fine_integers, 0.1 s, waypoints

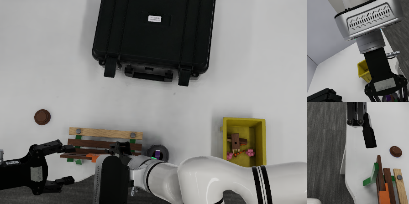R 220 101 141, 17 51 -84, 97 3 22, 30. L 194 172 236, 27 -84 -47, -86 0 -50, 61. Camera 156 3 975, 23 2 -97, 10 -99 0
22022,10087,14069,-18988,-20834,-7552,2972,19443,17229,23603,14595,-19582,13921,6067

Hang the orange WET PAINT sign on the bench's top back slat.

23176,8125,14937,-19068,-20794,-7554,2978,19125,18495,24267,14599,-19594,13943,6140
